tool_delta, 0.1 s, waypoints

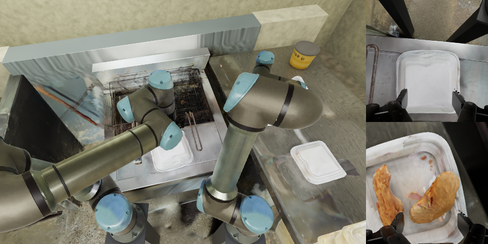R 383 915 756, 8 100 -1, -98 8 18, 80. L -71 779 470, 2 100 -7, -96 0 -29, 69. Camera 982, -1 82 57, 100 1 0

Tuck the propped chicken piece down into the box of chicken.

R498500500501500500501 L500500500500500500500
